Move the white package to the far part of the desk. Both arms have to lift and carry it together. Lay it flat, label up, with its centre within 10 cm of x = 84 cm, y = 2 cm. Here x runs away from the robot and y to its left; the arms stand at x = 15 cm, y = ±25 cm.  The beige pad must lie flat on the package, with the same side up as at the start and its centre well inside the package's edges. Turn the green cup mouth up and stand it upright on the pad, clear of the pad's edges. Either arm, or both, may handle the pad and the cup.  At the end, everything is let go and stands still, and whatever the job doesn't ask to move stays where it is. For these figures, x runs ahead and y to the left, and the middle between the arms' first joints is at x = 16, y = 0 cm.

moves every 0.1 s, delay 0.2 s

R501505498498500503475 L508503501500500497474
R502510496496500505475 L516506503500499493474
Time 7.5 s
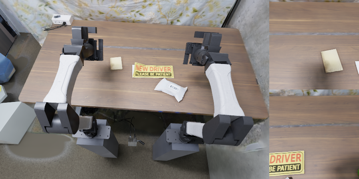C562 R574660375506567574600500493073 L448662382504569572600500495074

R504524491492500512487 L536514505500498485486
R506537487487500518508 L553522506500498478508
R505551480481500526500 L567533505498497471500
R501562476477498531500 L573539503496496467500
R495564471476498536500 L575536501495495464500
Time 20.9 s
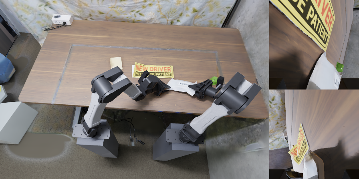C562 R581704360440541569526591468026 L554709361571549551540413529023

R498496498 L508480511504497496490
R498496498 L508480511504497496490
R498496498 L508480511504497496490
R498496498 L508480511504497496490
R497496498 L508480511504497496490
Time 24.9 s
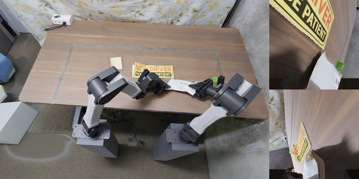C562 R581701359440543568525590465025 L554706360569553549542415531023

R502501500 L503494502
R501502500 L502495502
R501502500 L502495501
R501502499 L502496501
R501503499 L502496501
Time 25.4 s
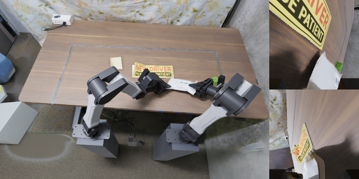C562 R581701360440541569525591468025 L554705361570551550542414530023

R501503499 L502496501
R501503498 L502496501
R501503498 L502497501
R500503498 L502497501
R500503498 L502497500
R500503498 L502497501
R500503498 L501497501
R500503498 L501497501
R500503498 L501497501
R500503498 L501497501
R500503499 L501497501
R499503499 L501498501
R499503499 L501498501
R499503499 L501498501
R499503499 L501498501
R499503499 L501498501
R499503499 L501498501
R499503499 L501498501
R499500500 L500497501
R499496500500500500490 L500496501
R499491501 L499491502
R497487502 L498486503500500500490
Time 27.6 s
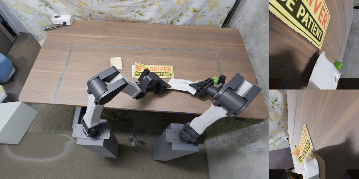C562 R581700360440540569526591469025 L554705360570551550541414529021

R495481503 L496480505
R493476505 L493474506
R489471509497500502490 L489468510
R485469512496500503490 L486466513499500504490
R480471517496501503490 L482468517498501505490
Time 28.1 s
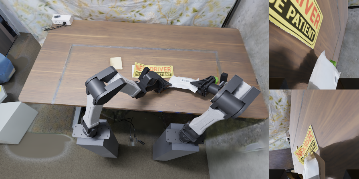C562 R582695361442540571528592471025 L554700362572547550538412528021

R477475520495501504490 L479471521498501505490
R473480524495501504490 L475476525498501506490
R470484528495501504490 L472479528499501506490
R467488531495501504490 L469483531499501506490
R465490533496501504490 L467485533500501505490
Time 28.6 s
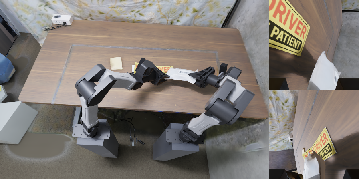C562 R576684369442541571529591471025 L549689370574547549537412529020

R463493535496501505490 L466488535500501505490
R463497535496501505490 L466491536500501505490
R462503536495501505490 L466496537500501506490
R462511536493501505490 L465504537498501506490
R462519535490501505490 L466511537496502506490
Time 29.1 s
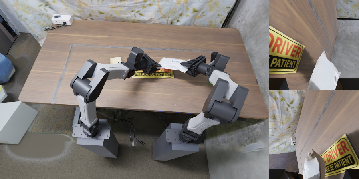C562 R564678384443539573530592474025 L537683385574545550536411527020

R462524534488501505490 L466516535495502506490
R462525532488501506490 L466517534494502506490
R462527531487501506490 L465518532494502506490
R463529528486501506490 L466519530493502506490
R463531526484500506490 L467521528492502506490
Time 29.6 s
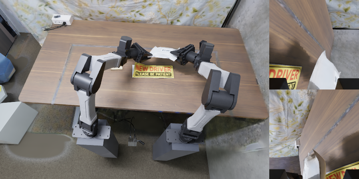C562 R551676402444535575531593479026 L524682403574543552536410523020

R465533522483500506490 L468523524490502506490
R466536519482499506490 L469526521489502506490
R468538516481499506490 L471528517488502507490
R469541514480498505490 L472531515487502507490
R470543512479498505490 L473533513486502507490
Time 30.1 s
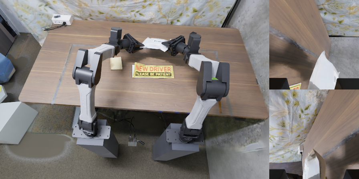C562 R540675418446532578530594483026 L513680420575539553535408519019

R470545511479498505490 L474535511486502506490
R470549509478497505490 L474539509485501506490
R471552507478497505490 L475542507484501506490
R472555506477497505490 L476545506484501506490
R473556505477497505490 L477546505483502506490
